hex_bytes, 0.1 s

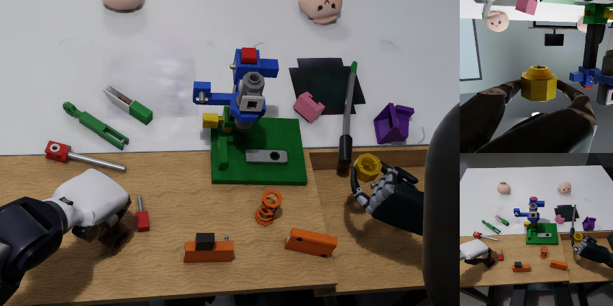R 321 710 448, -34 10 93, -94 1 -34, 39, tips -3 91 169, -5 148 186, -16 93 120, -33 96 122, -55 97 120. L -83 776 357, 2 100 -2, 63 1 78, 16, tips 0 114 157, 0 155 167, 8 104 106, 27 105 107, 46 109 110. Camera 849, 11 83 54, 99 -13 0

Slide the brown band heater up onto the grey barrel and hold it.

800800800800800800FFF8008008008008008008008008008008008008008008007C885E7BC7B171B7E5FFF800800800800800800800800800800800800800800800
